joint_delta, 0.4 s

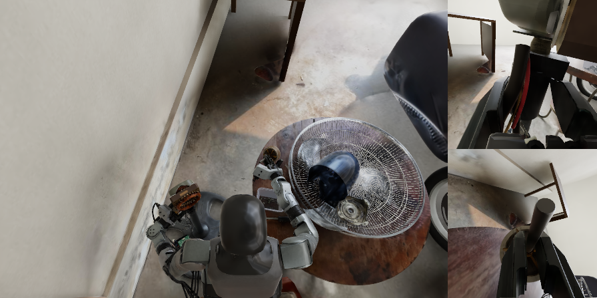R joints -37 -27 26 11 -28 14 8, 415 -110 103, 91 29 -29, 39 -39 83, 9. L joints -5 30 16 41 -43 -30 -81, 231 226 67, 75 -66 5, -66 -74 12, 40. Camera -92 44 1149, 46 2 -89, 1 -100 -2

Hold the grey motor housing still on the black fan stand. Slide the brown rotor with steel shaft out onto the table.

R454554482676524443416491 L500500500500500500500460
